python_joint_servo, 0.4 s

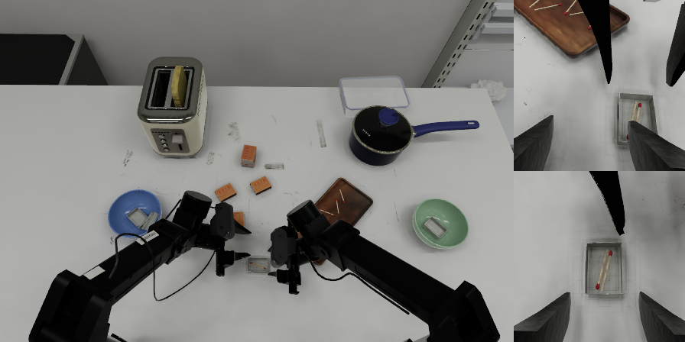R joints 40 96 61 -34 -28 -43, 230 -19 35, 1 58 -82, 100 -3 -1, 54. L joints -27 90 49 -12 42 48, 272 48 47, 6 -79 -60, -100 -7 0, 56. Camera -14 23 902, 50 0 -87, 0 -100 1
right.servo_j([0.696, 1.680, 1.064, -0.588, -0.482, -0.749])
right.gripper.move(0.054)
left.servo_j([-0.463, 1.579, 0.858, -0.216, 0.734, 0.834])
left.gripper.move(0.056)

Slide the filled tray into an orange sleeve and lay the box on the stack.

right.servo_j([0.698, 1.672, 1.064, -0.595, -0.487, -0.755])
left.servo_j([-0.422, 1.845, 1.237, -0.293, 0.538, 0.642])
left.gripper.move(0.057)
